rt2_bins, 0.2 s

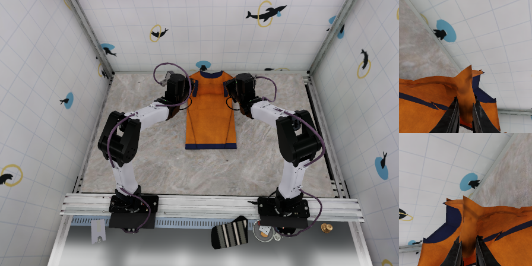R 518 -97 176, 87 28 -40, -26 -44 -86, 11. L 510 83 197, 89 -27 -35, 22 -43 88, 11. Camera -184 -4 949, 49 4 -87, 3 -100 -3

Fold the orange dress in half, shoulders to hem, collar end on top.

0 112 128 125 127 125 125 255 111 126 124 129 124 131 255
